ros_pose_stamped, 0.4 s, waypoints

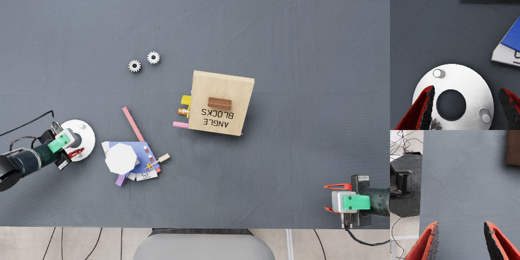R 195 -313 262, 2 56 -83, 100 -3 0, 39. L 356 371 96, 37 -39 -84, -83 -55 -11, 60. Camera 279 0 995, 11 1 -99, -2 -100 -1
right_pose: {position: {x: 0.1949, y: -0.3128, z: 0.2622}, orientation: {x: -0.687, y: -0.664, z: -0.210, w: 0.206}}
right_gripper: {position: 0.0395}
left_pose: {position: {x: 0.3556, y: 0.3714, z: 0.0960}, orientation: {x: 0.839, y: -0.466, z: 0.268, w: 0.081}}
left_gripper: {position: 0.0597}

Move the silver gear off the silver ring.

right_pose: {position: {x: 0.1949, y: -0.3129, z: 0.2622}, orientation: {x: -0.687, y: -0.664, z: -0.210, w: 0.206}}
right_gripper: {position: 0.0402}
left_pose: {position: {x: 0.3733, y: 0.4405, z: 0.0753}, orientation: {x: 0.845, y: -0.529, z: 0.078, w: 0.008}}
left_gripper: {position: 0.0598}
